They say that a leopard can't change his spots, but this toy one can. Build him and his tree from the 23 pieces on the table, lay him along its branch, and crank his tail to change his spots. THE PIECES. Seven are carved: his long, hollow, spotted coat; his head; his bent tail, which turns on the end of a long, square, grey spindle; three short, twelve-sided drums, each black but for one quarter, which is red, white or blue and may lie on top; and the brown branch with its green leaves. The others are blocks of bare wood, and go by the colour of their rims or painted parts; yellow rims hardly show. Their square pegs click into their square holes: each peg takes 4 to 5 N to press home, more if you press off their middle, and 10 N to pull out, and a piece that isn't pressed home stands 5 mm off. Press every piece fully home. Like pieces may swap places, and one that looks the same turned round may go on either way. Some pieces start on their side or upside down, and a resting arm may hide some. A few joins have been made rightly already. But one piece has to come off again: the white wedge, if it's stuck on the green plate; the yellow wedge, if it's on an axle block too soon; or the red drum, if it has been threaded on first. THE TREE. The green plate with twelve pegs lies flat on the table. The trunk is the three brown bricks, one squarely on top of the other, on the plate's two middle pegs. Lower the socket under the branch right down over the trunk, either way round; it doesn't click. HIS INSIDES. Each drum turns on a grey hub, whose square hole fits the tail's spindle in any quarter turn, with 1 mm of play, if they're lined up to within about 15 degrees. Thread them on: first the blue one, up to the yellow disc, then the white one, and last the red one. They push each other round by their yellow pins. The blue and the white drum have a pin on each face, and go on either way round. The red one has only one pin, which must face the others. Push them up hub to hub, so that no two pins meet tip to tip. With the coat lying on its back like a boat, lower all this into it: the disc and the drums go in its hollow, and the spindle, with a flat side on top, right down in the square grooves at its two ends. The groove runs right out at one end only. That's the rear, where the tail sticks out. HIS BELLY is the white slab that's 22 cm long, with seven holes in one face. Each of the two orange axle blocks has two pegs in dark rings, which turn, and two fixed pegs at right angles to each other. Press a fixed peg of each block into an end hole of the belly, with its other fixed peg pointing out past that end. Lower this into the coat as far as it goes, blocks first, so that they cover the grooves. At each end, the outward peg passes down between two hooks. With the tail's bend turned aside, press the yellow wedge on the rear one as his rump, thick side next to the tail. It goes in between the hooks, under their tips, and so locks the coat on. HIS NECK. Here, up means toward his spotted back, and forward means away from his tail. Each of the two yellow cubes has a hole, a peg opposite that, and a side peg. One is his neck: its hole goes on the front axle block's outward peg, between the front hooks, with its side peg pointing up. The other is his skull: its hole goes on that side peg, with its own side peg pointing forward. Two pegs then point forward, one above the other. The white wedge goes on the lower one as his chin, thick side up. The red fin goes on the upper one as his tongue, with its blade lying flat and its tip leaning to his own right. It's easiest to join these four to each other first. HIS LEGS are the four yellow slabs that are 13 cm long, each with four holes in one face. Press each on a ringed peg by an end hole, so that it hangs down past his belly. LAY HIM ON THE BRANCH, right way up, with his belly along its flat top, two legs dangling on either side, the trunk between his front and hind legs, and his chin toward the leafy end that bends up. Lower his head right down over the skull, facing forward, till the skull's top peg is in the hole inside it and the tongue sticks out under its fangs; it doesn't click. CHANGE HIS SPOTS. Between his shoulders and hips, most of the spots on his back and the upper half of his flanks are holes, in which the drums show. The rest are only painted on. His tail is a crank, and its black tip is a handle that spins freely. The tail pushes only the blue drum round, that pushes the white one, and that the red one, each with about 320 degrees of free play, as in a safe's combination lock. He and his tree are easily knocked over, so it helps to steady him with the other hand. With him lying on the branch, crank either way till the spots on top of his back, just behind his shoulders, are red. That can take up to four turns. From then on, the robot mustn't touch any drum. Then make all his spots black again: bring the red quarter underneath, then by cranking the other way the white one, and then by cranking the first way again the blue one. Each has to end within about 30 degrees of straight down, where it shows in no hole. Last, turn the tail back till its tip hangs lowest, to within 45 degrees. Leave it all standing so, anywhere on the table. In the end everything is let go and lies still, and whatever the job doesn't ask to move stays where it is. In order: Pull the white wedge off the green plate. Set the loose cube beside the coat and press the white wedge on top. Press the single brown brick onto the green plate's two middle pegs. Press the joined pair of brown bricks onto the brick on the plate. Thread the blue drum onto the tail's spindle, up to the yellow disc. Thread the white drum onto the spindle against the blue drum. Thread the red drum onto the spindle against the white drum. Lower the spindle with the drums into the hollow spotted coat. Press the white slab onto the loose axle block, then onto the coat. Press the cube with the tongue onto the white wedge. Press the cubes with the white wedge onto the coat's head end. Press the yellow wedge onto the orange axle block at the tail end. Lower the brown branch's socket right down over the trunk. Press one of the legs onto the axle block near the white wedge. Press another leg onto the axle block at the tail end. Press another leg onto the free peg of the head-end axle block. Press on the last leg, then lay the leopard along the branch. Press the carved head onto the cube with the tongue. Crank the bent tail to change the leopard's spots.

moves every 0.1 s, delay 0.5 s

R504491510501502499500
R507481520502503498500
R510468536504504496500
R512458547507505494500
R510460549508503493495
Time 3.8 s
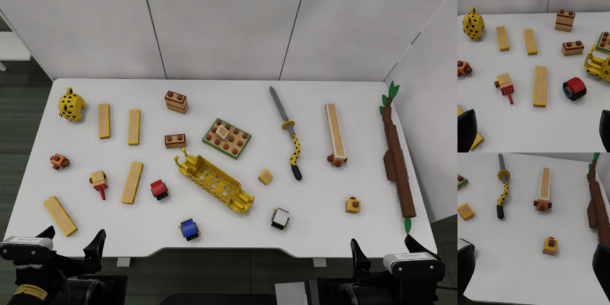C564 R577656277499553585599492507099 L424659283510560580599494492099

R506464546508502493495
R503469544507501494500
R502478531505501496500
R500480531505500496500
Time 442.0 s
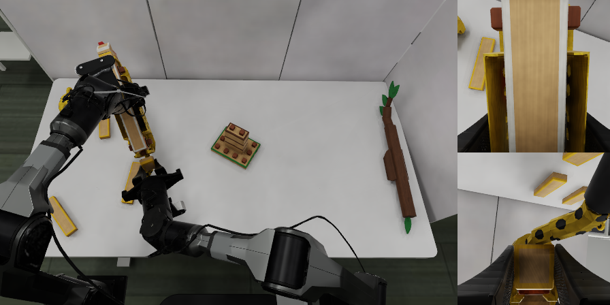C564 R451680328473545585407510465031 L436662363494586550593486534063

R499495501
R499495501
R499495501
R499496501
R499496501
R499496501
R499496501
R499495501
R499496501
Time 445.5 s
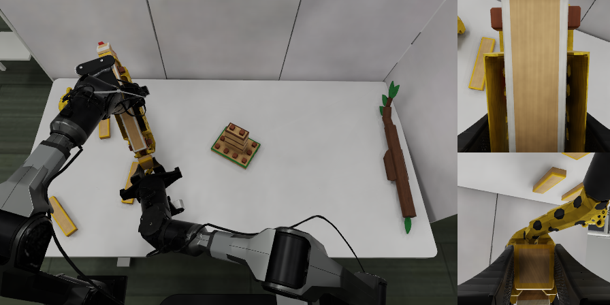C564 R450678329472544585407510465031 L436662363494586550593486534063

R500498507
R500497507
R500496507502500501490
R500495507
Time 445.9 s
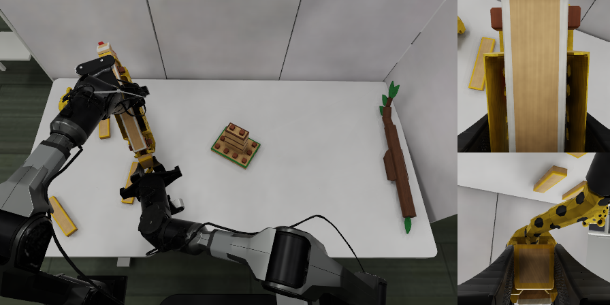C564 R450678329473544585407510465031 L436662363494586550593486534063

R500496507
R500496507
R500496507
R500495507
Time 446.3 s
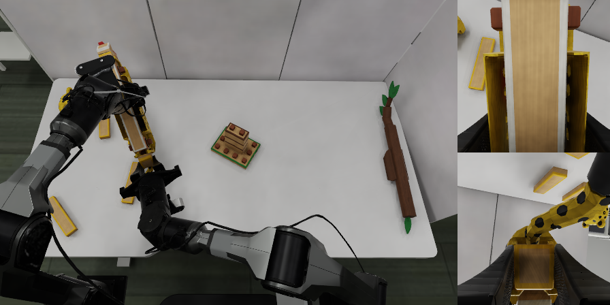C564 R450678329473545585407510465031 L436662363494586550593486534063

R500495507
R500496507
R500496507
R500496507
R500495507
R500496507
R500496506
R500496506
R500496506
R500496506
R500496505
R500496503
R500496503
R501497502
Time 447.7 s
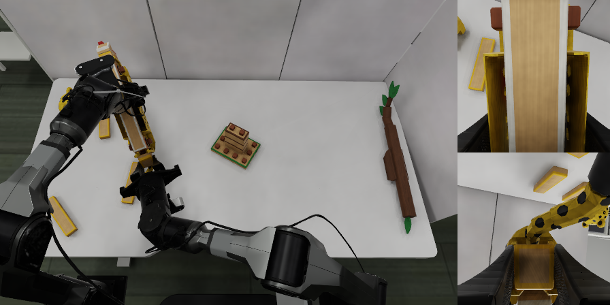C564 R450678330473545585407510465031 L436662363495586550593486534063

R501497502
R501497502
R501497502
R501497502
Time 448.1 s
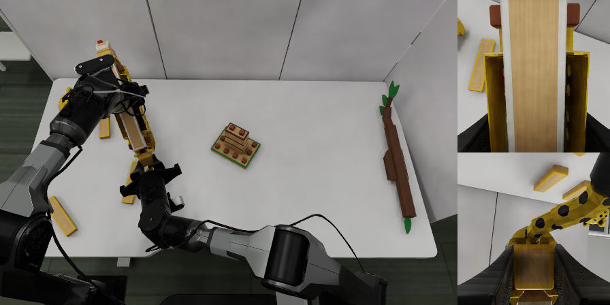C564 R450678330472544585407510465031 L436661364495586551593486533063

R501497502
R501497502
R501501500
R501505498502500500490
R501507497
R501509496
R500510496
R500511496500500497490
R500511496500500497490
R501511495499500497490
R501511495499500497490 L500498503
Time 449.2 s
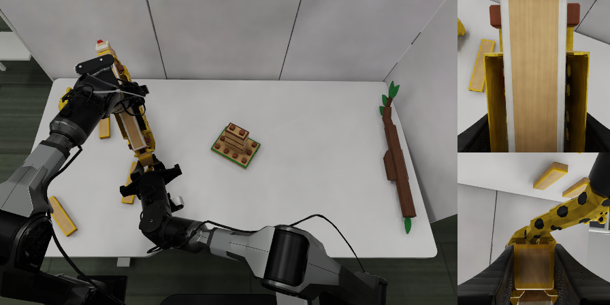C564 R450678331472542586407509465031 L436661364494586551593486534063

R500510495 L500498503
R500510496 L500498503
R501510497 L500498502
R501510497499500497490 L500498502
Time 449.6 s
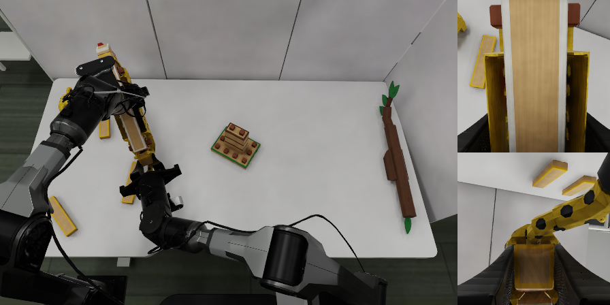C564 R450678331471541586407509465031 L436662363494587549593487534063

R501510497499500497490 L500499502
R501510497499500497490 L500498502
R501510496499500497490 L500498502
R501510496499500497490
R501509496
